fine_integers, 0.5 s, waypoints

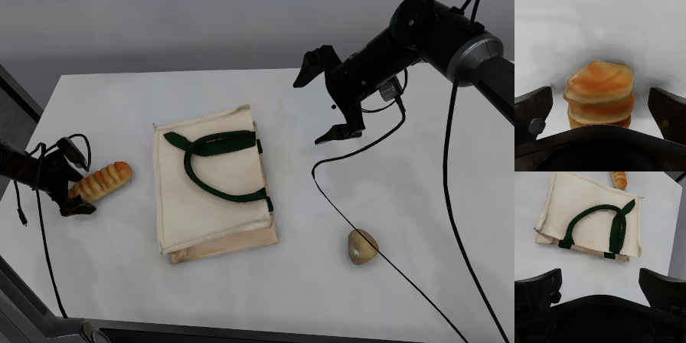R 416 7 245, 8 60 -79, 86 36 36, 99. L 361 543 19, 15 -23 -96, 79 62 -2, 99. Camera 3 -2 733, 51 16 -85, 10 -99 -13
41591,666,24490,-14070,-23720,-8574,9909,36128,54308,1885,12659,26079,-2044,9885

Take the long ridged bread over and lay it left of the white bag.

41596,667,24489,-14071,-23721,-8575,9937,35611,55322,11928,12749,25557,-908,9908
